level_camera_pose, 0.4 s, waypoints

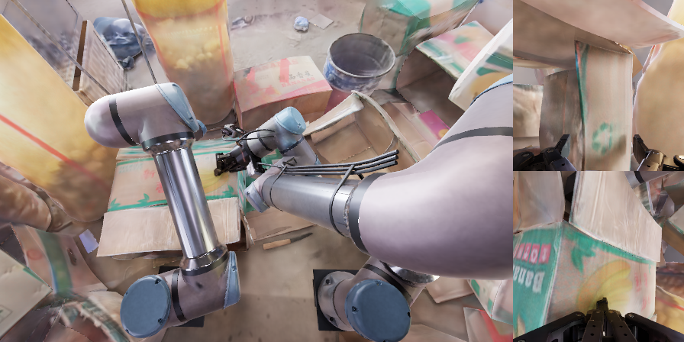R -141 626 294, -74 65 -15, -64 -76 -14, 0. L -457 775 342, -59 0 -81, -81 0 59, 81. Camera 941, -2 90 43, 100 2 0
R465656324426565485436424486000 L386694336441500419419500559081

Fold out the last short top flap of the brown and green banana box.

R465657324426566485436425487000 L383694335441500419419500559081
